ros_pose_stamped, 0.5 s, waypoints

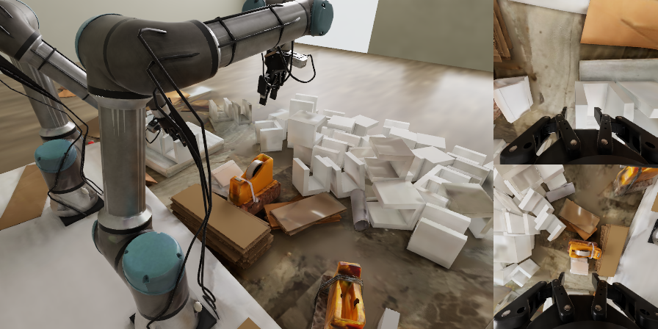R 568 -116 422, -3 20 -98, -98 -17 0, 62. L 465 294 150, 37 2 -93, -6 100 0, 62. Camera -148 -710 754, 61 59 -54, 70 -72 0
right_pose: {position: {x: 0.5683, y: -0.1162, z: 0.4219}, orientation: {x: -0.762, y: 0.640, z: 0.077, w: 0.064}}
right_gripper: {position: 0.0625}
left_pose: {position: {x: 0.4654, y: 0.2941, z: 0.1496}, orientation: {x: -0.028, y: 0.981, z: 0.006, w: 0.190}}
left_gripper: {position: 0.0622}

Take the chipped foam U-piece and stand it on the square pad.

right_pose: {position: {x: 0.5685, y: -0.1163, z: 0.4221}, orientation: {x: -0.762, y: 0.640, z: 0.076, w: 0.064}}
right_gripper: {position: 0.0629}
left_pose: {position: {x: 0.4425, y: 0.2795, z: 0.2650}, orientation: {x: -0.028, y: 0.981, z: 0.003, w: 0.191}}
left_gripper: {position: 0.0633}
